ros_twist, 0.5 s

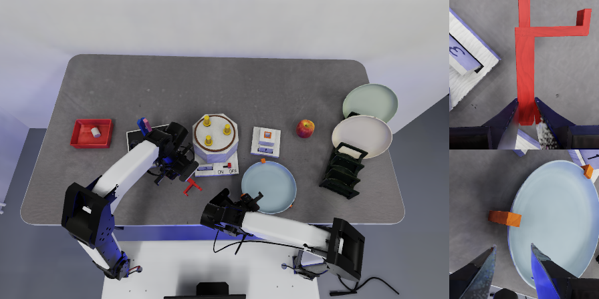R 187 -107 85, 50 -28 -82, 46 -71 53, 31. L 303 117 77, -1 -13 -99, -76 65 -8, 14. Camera -1 -6 942, 41 -4 -91, -2 -100 3

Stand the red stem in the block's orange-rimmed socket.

right_twist: {linear: {x: 0.065, y: 0.056, z: 0.104}, angular: {x: 1.37, y: -0.33, z: -0.15}}
right_gripper: {position: 0.032}
left_twist: {linear: {x: -0.001, y: -0.082, z: 0.125}, angular: {x: -0.69, y: 0.11, z: 1.39}}
left_gripper: {position: 0.000}
